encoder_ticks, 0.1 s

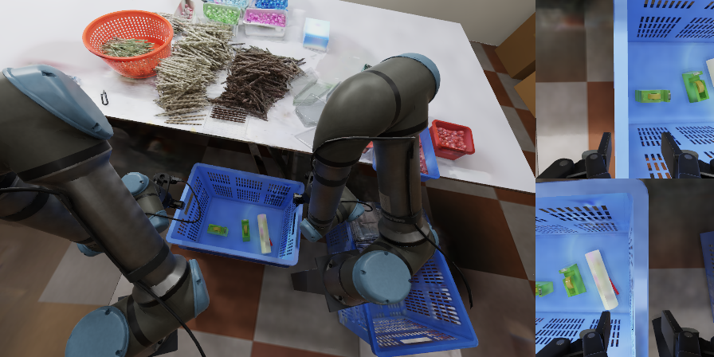R joints -66 -134 -152 19 94 45, 317 -288 -165, 2 6 -100, -34 -94 -6, 53. L joints -70 -132 -142 7 83 40, 402 279 -165, 10 -11 -99, -35 -94 7, 52. Camera 50 13 739, 42 -16 -89, -19 -98 9
1301,521,316,2261,3118,2556,53,1256,547,427,2131,2997,2507,52

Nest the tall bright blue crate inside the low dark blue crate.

1302,559,309,2230,3117,2557,52,1256,576,422,2107,2997,2507,52
